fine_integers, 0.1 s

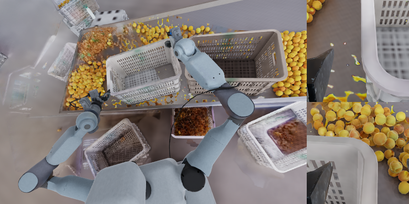R 783 -361 717, 83 3 -56, 3 -100 0, 66. L 586 166 714, 83 -6 -56, -8 -100 0, 65. Camera 90 -238 1429, 39 14 -91, -25 -94 -25
78280,-36119,71749,-27608,-517,-14727,6632,58613,16594,71417,27418,-1038,14555,6503

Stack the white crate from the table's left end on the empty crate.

78383,-36128,71311,-27700,-484,-14501,4530,59078,16480,71112,27535,-1039,14359,4548
